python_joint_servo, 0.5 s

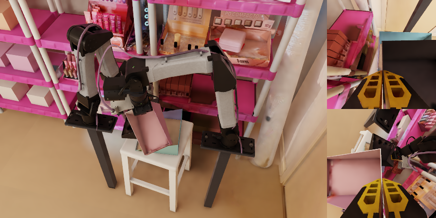R joints 105 105 95 -80 24 -14, -19 54 358, 40 11 -91, 79 46 40, 2. L joints -26 100 16 25 39 45, 182 84 157, 8 -74 -67, -99 -13 2, 2. Camera -631 -157 1085, 64 13 -76, 20 -98 0
right.servo_j([1.828, 1.824, 1.650, -1.396, 0.422, -0.249])
right.gripper.move(0.002)
left.servo_j([-0.462, 1.749, 0.277, 0.438, 0.672, 0.777])
left.gripper.move(0.002)

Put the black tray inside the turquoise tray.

right.gripper.move(0.000)
left.servo_j([-0.532, 1.749, 0.330, 0.427, 0.667, 0.760])
left.gripper.move(0.000)
